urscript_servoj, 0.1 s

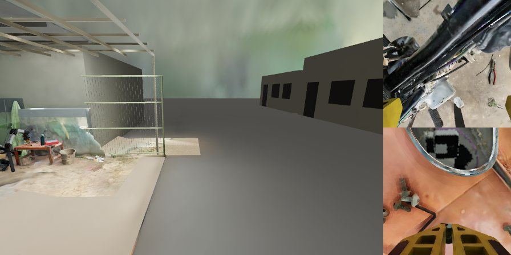R joints -53 130 110 -57 3 -50, 291 -704 63, 9 -19 -98, -6 -98 19, 5. L joints 14 78 97 -84 6 10, 273 359 305, 43 0 -90, 3 -100 1, 94. Camera -4521 732 1173, 48 -85 -22, -87 -49 0
servoj([-0.9167, 2.2765, 1.9116, -0.9984, 0.0459, -0.8714]) # right
rq_move(241) # right
servoj([0.2372, 1.3575, 1.6893, -1.4659, 0.0971, 0.1822]) # left
rq_move(0) # left

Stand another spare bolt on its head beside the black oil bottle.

servoj([-1.1100, 2.1112, 1.6418, -0.4798, -0.3471, -0.8639]) # right
rq_move(255) # right
